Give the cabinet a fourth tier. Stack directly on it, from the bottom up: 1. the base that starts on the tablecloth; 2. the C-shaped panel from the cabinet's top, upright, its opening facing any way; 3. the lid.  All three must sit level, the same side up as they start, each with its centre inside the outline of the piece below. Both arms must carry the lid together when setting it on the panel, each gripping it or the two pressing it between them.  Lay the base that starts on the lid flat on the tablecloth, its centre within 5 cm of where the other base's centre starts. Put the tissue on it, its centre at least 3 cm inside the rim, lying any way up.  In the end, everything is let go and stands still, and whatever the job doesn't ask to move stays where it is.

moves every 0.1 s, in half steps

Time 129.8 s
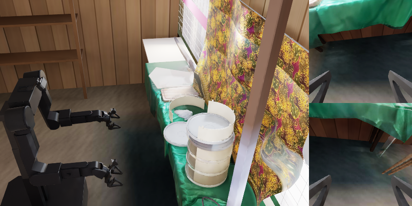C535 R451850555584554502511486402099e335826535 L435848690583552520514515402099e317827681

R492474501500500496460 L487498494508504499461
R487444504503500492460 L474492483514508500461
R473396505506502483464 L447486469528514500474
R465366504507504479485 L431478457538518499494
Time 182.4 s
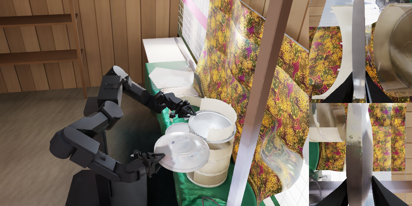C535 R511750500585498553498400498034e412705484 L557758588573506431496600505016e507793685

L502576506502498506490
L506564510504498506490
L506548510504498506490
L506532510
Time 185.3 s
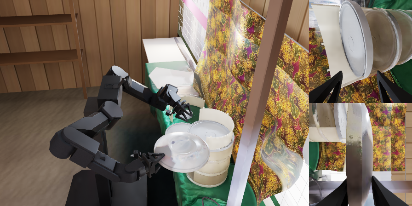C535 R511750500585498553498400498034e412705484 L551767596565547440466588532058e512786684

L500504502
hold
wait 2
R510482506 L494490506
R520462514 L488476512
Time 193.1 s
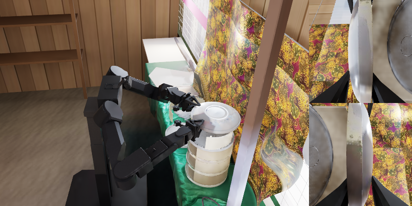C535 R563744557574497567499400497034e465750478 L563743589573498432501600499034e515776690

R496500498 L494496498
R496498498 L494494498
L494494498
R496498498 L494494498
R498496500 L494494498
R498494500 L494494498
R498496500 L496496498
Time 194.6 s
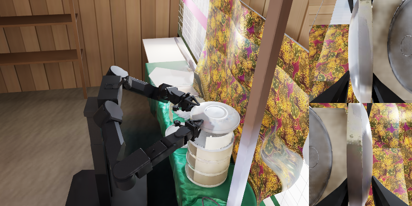C535 R562743556574495567497400496034e464750478 L562743589573498432502600499034e515776690

R496518482 L494522484
R498522488 L496524488
R500522492 L496524492
R502520494 L498522494
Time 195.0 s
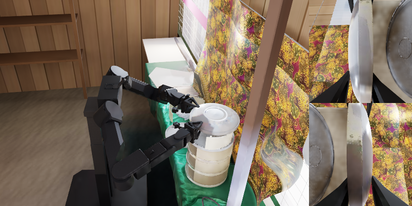C535 R561745555574495567497400496034e463750478 L561745588573497432502600499034e515778690

R502522494 L498520494
R502518494 L498518494
R502516494 L498516494
R504514494498502502527 L498514494500502502527
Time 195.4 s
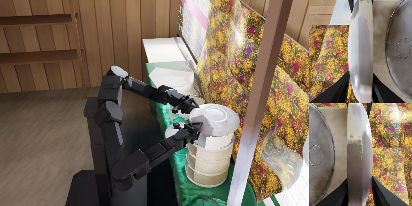C535 R561746555574494567496400496034e462750478 L561746588573497432502600498034e514779690

R504514494498502502527 L498512494500502502527
R504514494496502504525 L500512496502500502524
R502514496496500504506 L500510496502500502506
R502506496 L498508494
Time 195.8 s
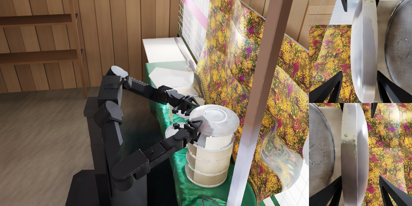C535 R561746555574495567496400497059e462750477 L561747588573497432502600498058e514779690

R504506496 L498506496
R504506496 L498504496
R502504498
hold
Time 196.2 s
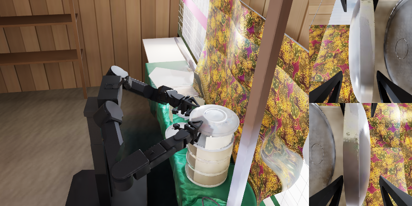C535 R561747555574495567496400497059e461750477 L561747587573498432502600498058e514779690

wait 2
R486502486 L484500516
R472500474 L467500531
R459504463 L449496543
R451502469 L443488547
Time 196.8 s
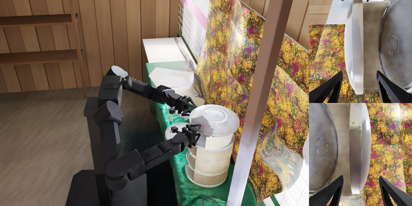C535 R557748548575496566497400498059e455745475 L556750592574501432499600500058e511781695

R446502475 L449488557498500498500
R446498473 L455494563500500500500
R448500473 L476516592510494510500
R448502473 L490530614516488520500
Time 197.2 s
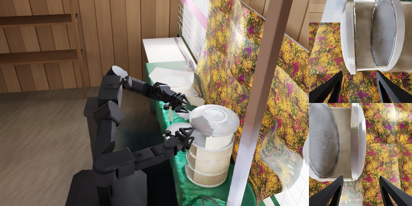C535 R548746540575495566495400498059e445734474 L550755606574511434491599506058e505781707

R458504481 L506534636518482520500
R466510489 L506540636520484522500
R480506504 L506546638518480526500
R488506510 L508544638514474528500
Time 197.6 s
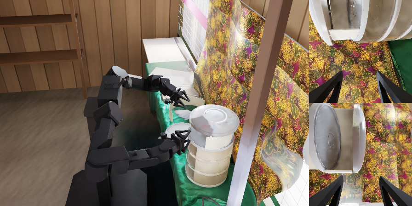C535 R544747535575496566496400500059e440727474 L550766632576535446469594517058e493775725

R492502514 L508546634505468534536
R492502514 L510550634499462540536
R494502514 L514548626493456540524
R496502510 L514544620489452540506
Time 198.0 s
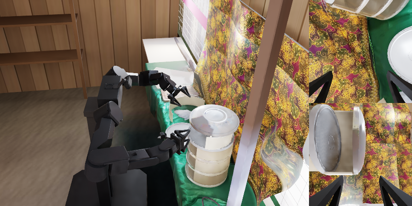C535 R543747537575496567496400499059e440727474 L550777655573558464439579504093e481771737

R498502506 L510542608487454540500
R498502504 L510540608487452538500
L510538608487452538500e460490523
L506540606487454538500
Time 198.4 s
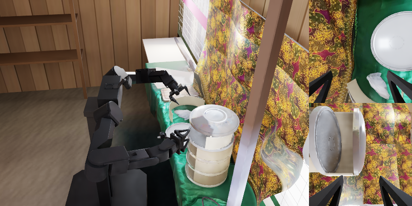C535 R543747537574496567497400498059e440727474 L550786673564574479423560479093e474769742

L508540606485452538500
L508542608487452538500
L508540608487452538500
L508540608485452540500e486458520
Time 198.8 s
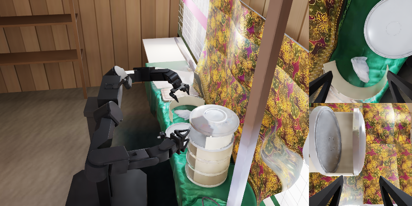C535 R543747537574496567497400498059e440727474 L551796693542590487422529445093e469766745

L508540608485452540500e492452518
L506540614491454540500
L509532588492460530500
L507528570492468524500
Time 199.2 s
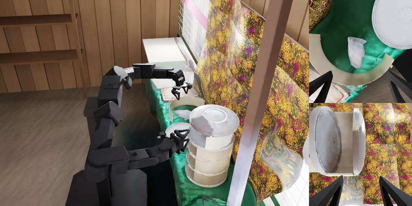C535 R543747537574496567496400498059e440727474 L551805712521597489436505423093e468761747

L505512540494480516500e510466504
L510502528498488508500e510458506
L504494520
L504492512
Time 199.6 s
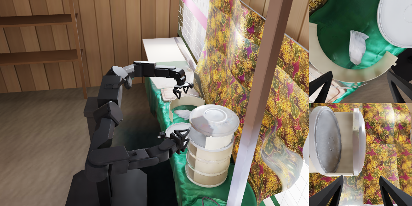C535 R543747537574496567496400498059e440727474 L551807716515598489442500419093e470756748

L502494502
L502492500
L502492502
L502492500
L502492502
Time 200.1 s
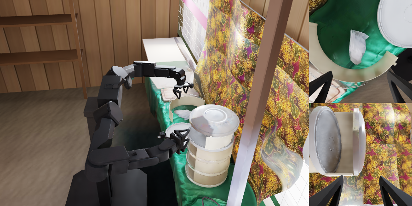C535 R543747537574496567497400498059e440727474 L551806716516598489442500419093e470756748

L502496500
hold
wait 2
L506526498500504500500
L512552500502508502500
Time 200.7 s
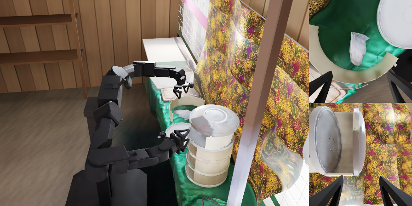C535 R543747537574496567497400498059e440727474 L552807717517598488440501420093e470756747

L514588506504510506500
L518610498502512506500e540526475
L510618500502508508500e538528475
L504610508504504510500
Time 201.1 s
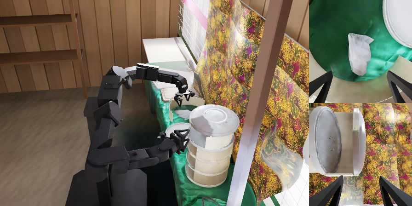C535 R543747537574496567497400498059e440727474 L556825717515598489434502425093e476761744

L504596504
L496602502
L488590500502500506500
L490570500
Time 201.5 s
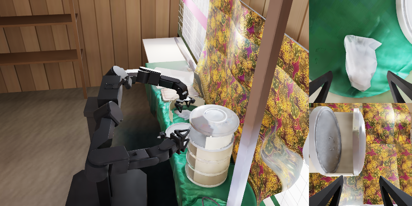C535 R543747537574496567497400498059e440727474 L557840717515598489434501425093e479766740

L494548498
L494542498
L492530498500500504460
L492522498500500504460
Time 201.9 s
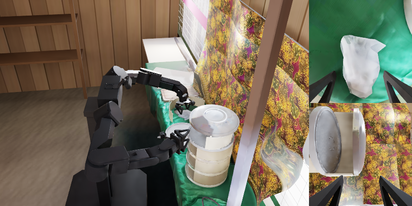C535 R543747537574496567497400498059e440727474 L557844718514598489434501425071e480768739

L494516498500500502460
L494514496500500502461
L492514496502500504477
L492514496502500504490
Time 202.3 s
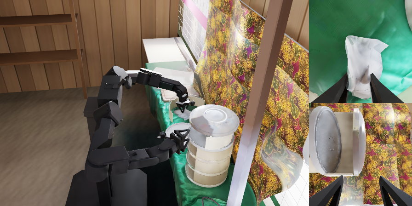C535 R543747537574496567497400498059e440727474 L556845718514598489434501425031e480768739

L496512494500502502491
L498508496500502500491
L498504500
hold
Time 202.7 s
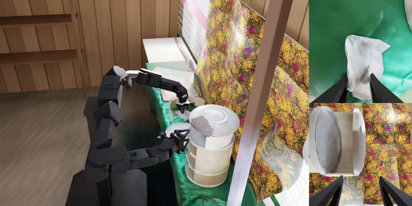C535 R543747537574496567497400498059e440727474 L556845717513598489434501425031e481768738

hold
hold
L498476500
L498450500
L504408498
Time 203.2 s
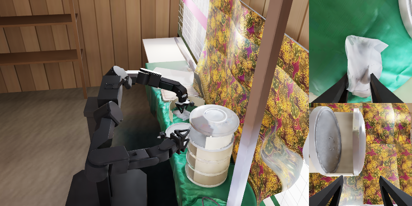C535 R543747537574496567497400498059e440727474 L554843716509599490433498425031e480767740

L510376502
L522350500498500490490
L522348496496500490490
L516356490498500490490
